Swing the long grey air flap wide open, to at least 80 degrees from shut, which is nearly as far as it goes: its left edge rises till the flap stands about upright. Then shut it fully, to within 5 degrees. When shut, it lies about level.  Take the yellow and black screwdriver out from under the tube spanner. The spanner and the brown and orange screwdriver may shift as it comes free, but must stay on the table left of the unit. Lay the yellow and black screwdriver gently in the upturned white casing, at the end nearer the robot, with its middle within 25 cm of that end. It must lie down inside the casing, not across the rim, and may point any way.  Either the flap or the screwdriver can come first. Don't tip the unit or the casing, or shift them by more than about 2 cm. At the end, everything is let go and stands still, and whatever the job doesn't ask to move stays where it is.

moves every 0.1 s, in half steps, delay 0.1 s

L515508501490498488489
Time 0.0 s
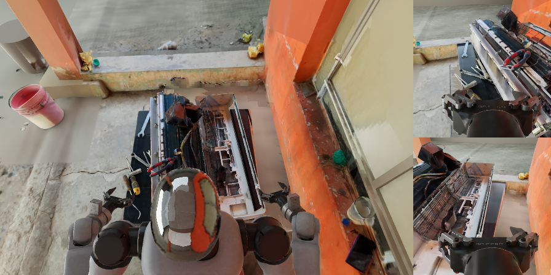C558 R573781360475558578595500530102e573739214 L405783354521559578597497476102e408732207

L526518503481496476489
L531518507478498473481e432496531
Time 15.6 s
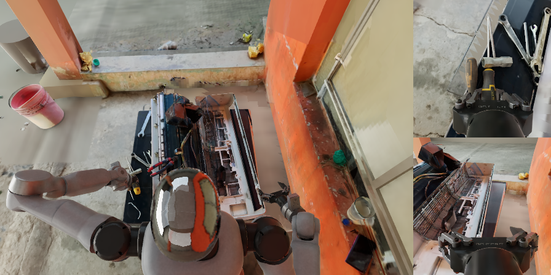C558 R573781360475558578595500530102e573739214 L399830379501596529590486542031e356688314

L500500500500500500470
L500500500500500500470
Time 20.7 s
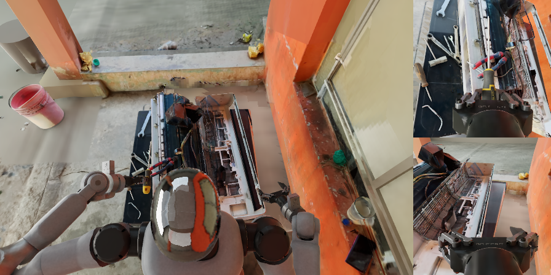C558 R573781360475558578595500530102e573739214 L433772362542580542589456496031e352697255

L563490497500510500490
L579486494501512498490
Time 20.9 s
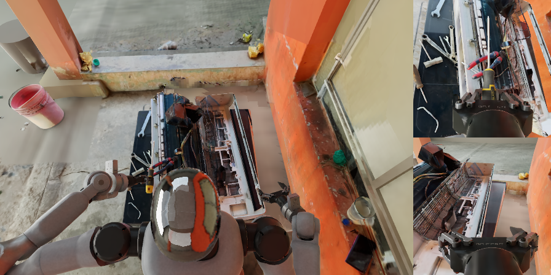C558 R573781360475558578595500530102e573739214 L439772361543581541589456493031e351695260

L550490497501508498490
L550496497500504500490
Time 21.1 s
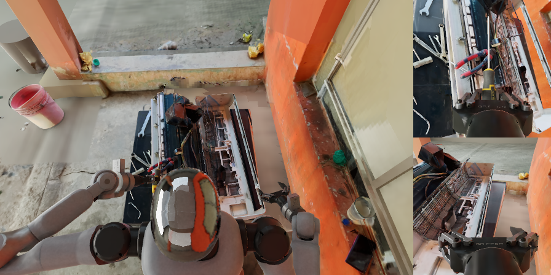C558 R573781360475558578595500530102e573739214 L445771361545580539589455490031e350694266

L562496499499500504490
L580496491
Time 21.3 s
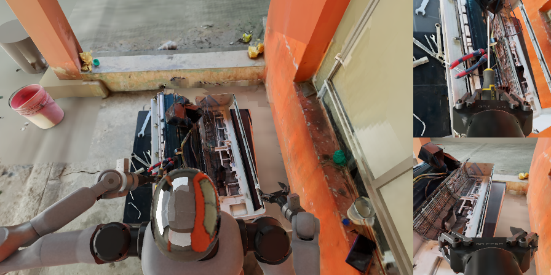C558 R573781360475558578595500530102e573739214 L450771361543581539590456492031e349693273

L553496494499504502490
L551500493
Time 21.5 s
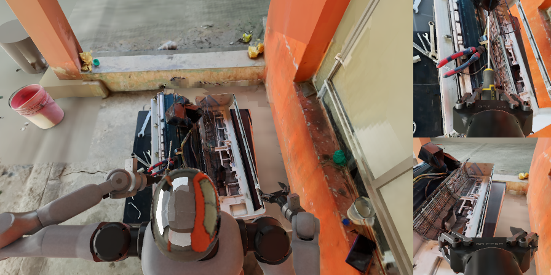C558 R573781360475558578595500530102e573739214 L457770360543581538590457490031e349691282

L562500499497500503490
L577502492
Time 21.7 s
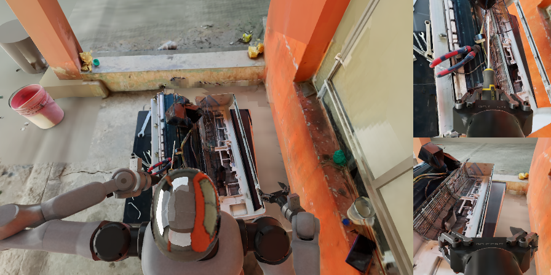C558 R573781360475558578595500530102e573739214 L462771360542582538590458492031e350690292

L552500497
L551502495499504502490
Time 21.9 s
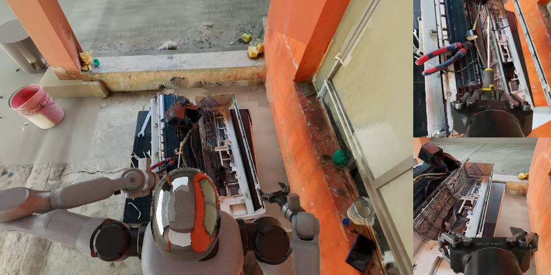C558 R573781360475558578595500530102e573739214 L468771360542583537590458491031e352688302

L563502497
L575502497499502504490
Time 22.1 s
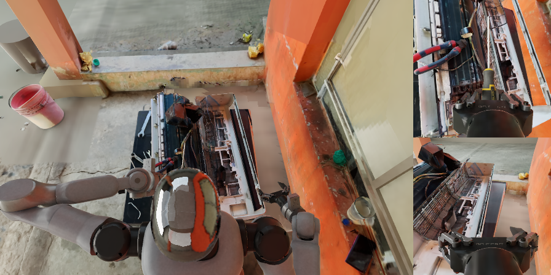C558 R573781360475558578595500530102e573739214 L475771359542583537591459490031e356687312

L547502500
L549500501499502502490
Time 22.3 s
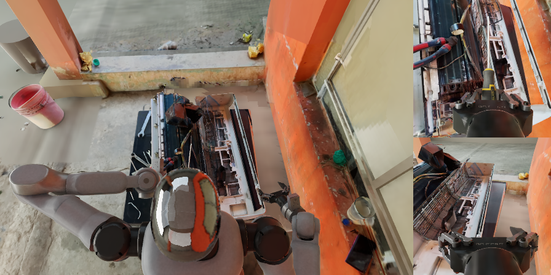C558 R573781360475558578595500530102e573739214 L480771359541584536591460490031e361686322

L561502501
L577502500497502501490
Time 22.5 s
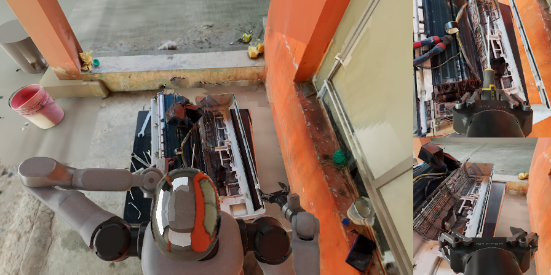C558 R573781360475558578595500530102e573739214 L486772358540584535591460490031e367686331

L548502502
L549502505499500502490
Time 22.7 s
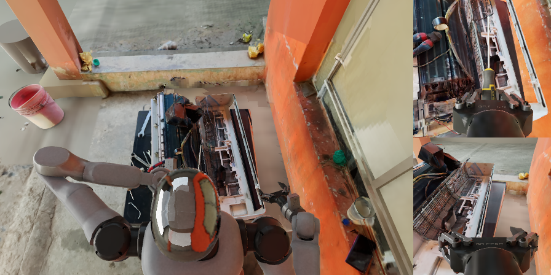C558 R573781360475558578595500530102e573739214 L492772358540585534591461490031e373686338

L561508501e577498570
L577508500499502502490
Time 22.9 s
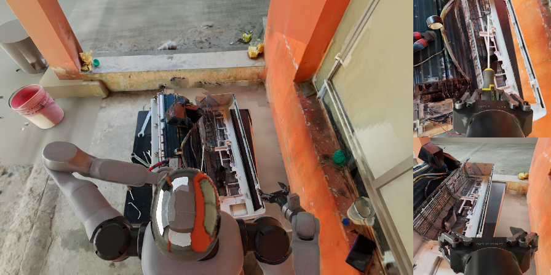C558 R573781360475558578595500530102e573739214 L498773358539586534592461491031e380686345

L546506502
L547514506499500502490
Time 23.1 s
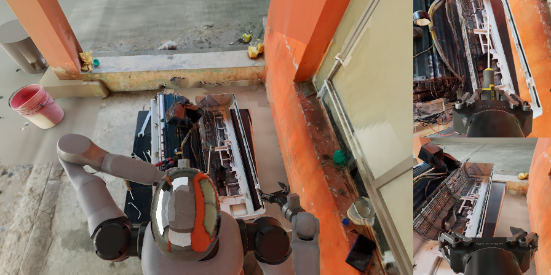C558 R573781360475558578595500530102e573739214 L504774357539586533592462490031e387686351

L556526503497500503490
L570530502
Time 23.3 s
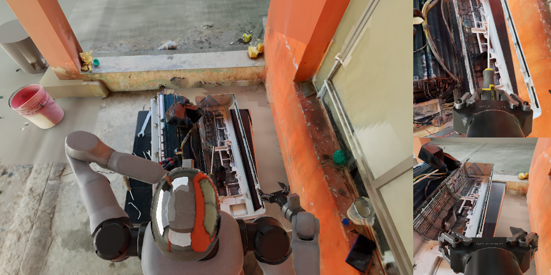C558 R573781360475558578595500530102e573739214 L509776357538587532593464490031e394687355

L545518505
L538530505497500501490
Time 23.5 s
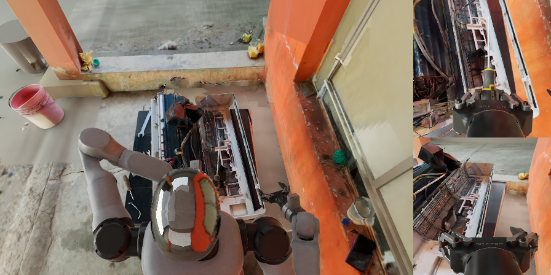C558 R573781360475558578595500530102e573739214 L514779357538587531593464490031e400689358

L542544507496498501490
L551554506494498500490
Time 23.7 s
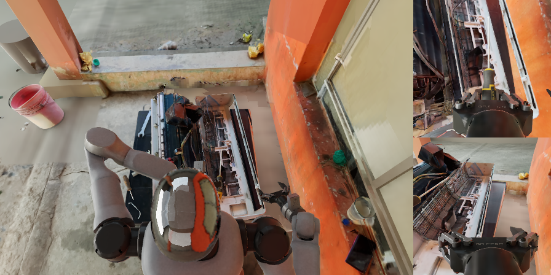C558 R573781360475558578595500530102e573739214 L518783357537588530593464491031e405692360

L534536506
L527540508497498501490
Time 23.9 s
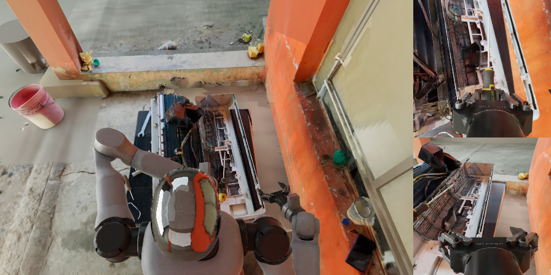C558 R573781360475558578595500530102e573739214 L522787357537589528593464492031e410695362

L530554506496498501490
L534568506
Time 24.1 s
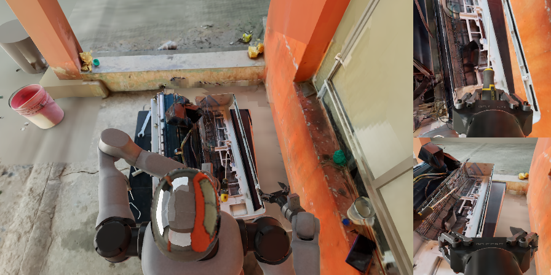C558 R573781360475558578595500530102e573739214 L525793357537589527593464493031e413699362

L523544508
L521544506496498501490
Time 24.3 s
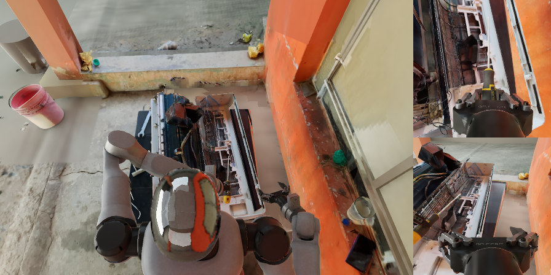C558 R573781360475558578595500530102e573739214 L527798357536589526593464493031e416702363

L528556506e537520505
L528566506496498501490e541522504
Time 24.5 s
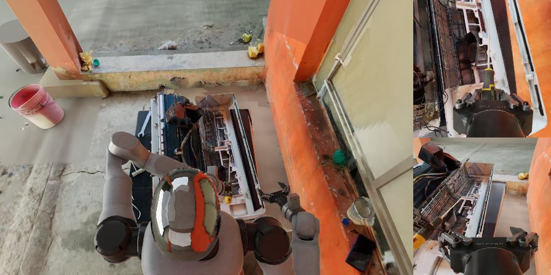C558 R573781360475558578595500530102e573739214 L530803357537590525593464494031e419704363

L519546507
L512538509
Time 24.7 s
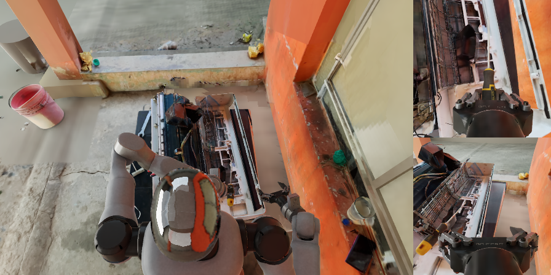C558 R573781360475558578595500530102e573739214 L532809358536590524593464495031e422706363

L509538503
L508536503
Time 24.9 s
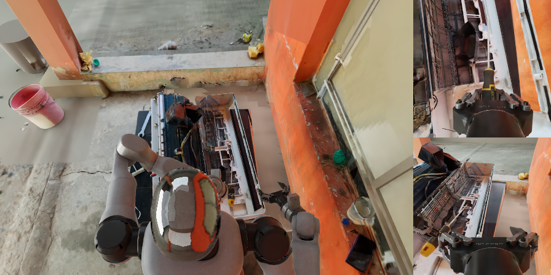C558 R573781360475558578595500530102e573739214 L533812358536590524593464495031e424709363

L507528505
L507522505e514498503
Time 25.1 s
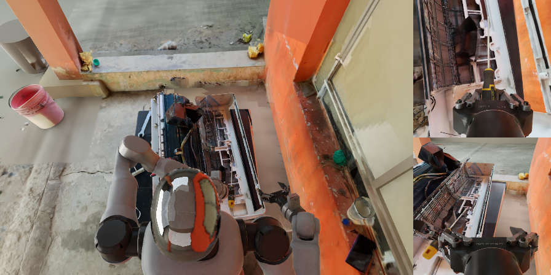C558 R573781360475558578595500530102e573739214 L533815358536590524593464495031e425710363

L506518502e514496503
L504512506
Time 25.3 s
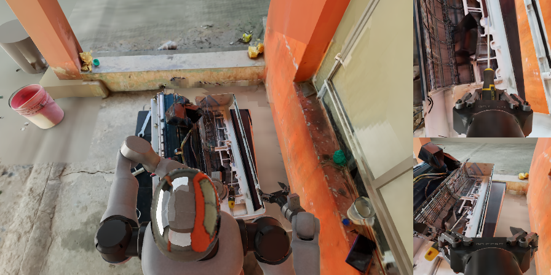C558 R573781360475558578595500530102e573739214 L534817357536590524593464495031e426710363

L504512506
L506512502
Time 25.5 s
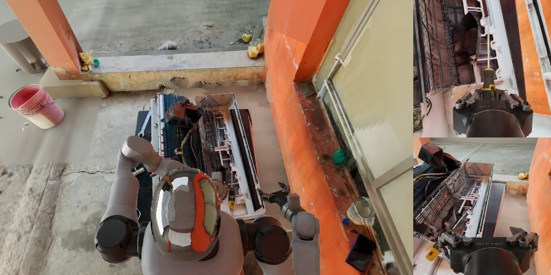C558 R573781360475558578595500530102e573739214 L534819358536590524593464495031e427711363

L506512502
L505510504
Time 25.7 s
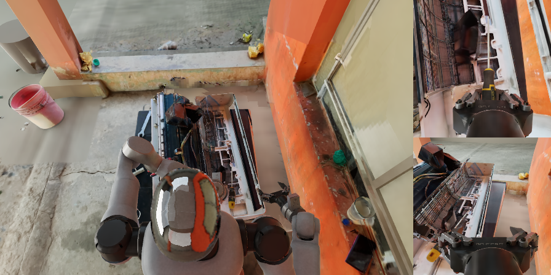C558 R573781360475558578595500530102e573739214 L534820358536590524593464495031e428711363

L503506503
hold
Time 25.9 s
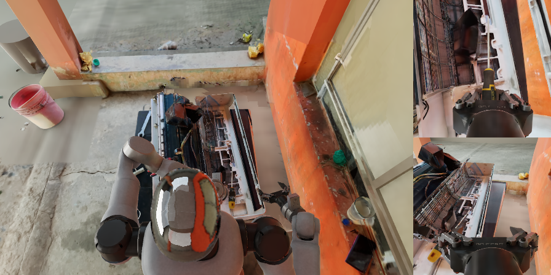C558 R573781360475558578595500530102e573739214 L534821358536590524593464495031e428711363

hold
hold
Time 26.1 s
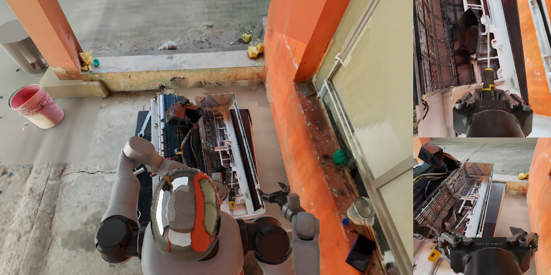C558 R573781360475558578595500530102e573739214 L535820358536590524593464495031e428711363

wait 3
L500506500
L500510500
L498512499
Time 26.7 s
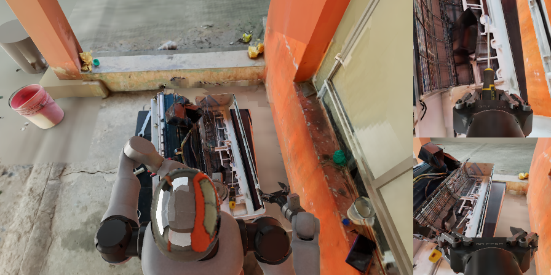C558 R573781360475558578595500530102e573739214 L535821358536590524593464495031e429711363

L500512500
L500514500
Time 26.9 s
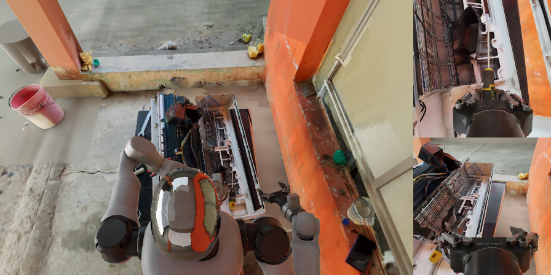C558 R573781360475558578595500530102e573739214 L535823358536590524593464495031e430711363

L497512501
L497512501
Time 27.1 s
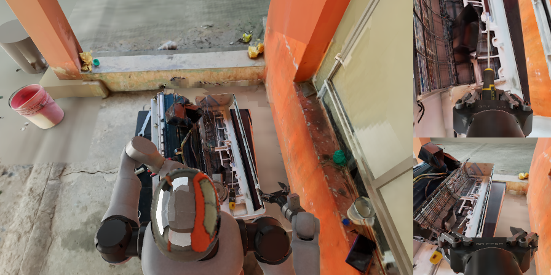C558 R573781360475558578595500530102e573739214 L535824358536590524593464495031e430711363

L498512499
L500512500
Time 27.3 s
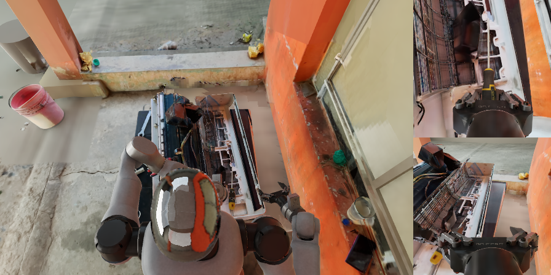C558 R573781360475558578595500530102e573739214 L535825358537590524593463495031e431711363

L500500500
L500500500500500500490
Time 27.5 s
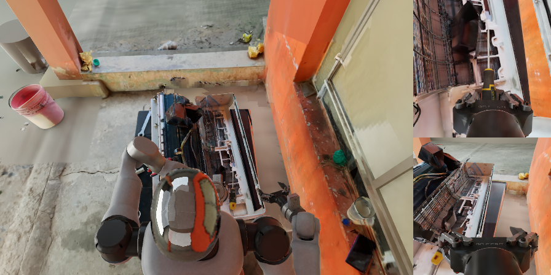C558 R573781360475558578595500530102e573739214 L536825358537590524593463495031e431711364

hold
hold
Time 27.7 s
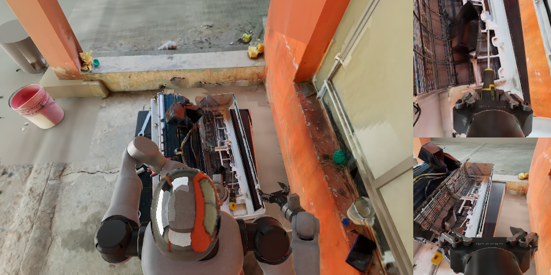C558 R573781360475558578595500530102e573739214 L536825358537590524593463495031e432711364

hold
hold
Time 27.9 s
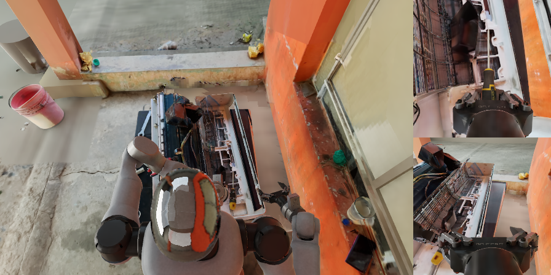C558 R573781360475558578595500530102e573739214 L536825358537590524593463495031e431711364

L498500499500500500514
L498498499500500500507
L500496500500500500514
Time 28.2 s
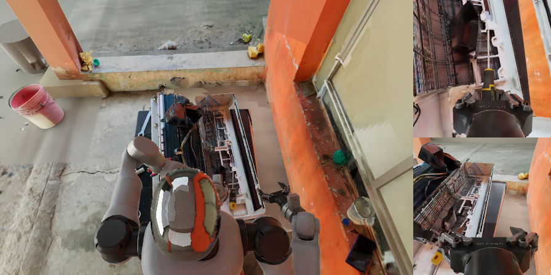C558 R573781360475558578595500530102e573739214 L536824358537590524593463495038e431711364

L500494500500500500508
L497490501500500500510
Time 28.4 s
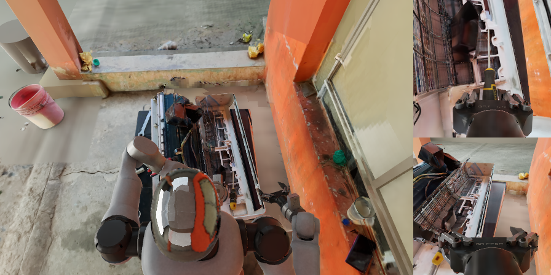C558 R573781360475558578595500530102e573739214 L536824358537590524593463495044e431710364

L498486499500500500506
L491466495e479494499
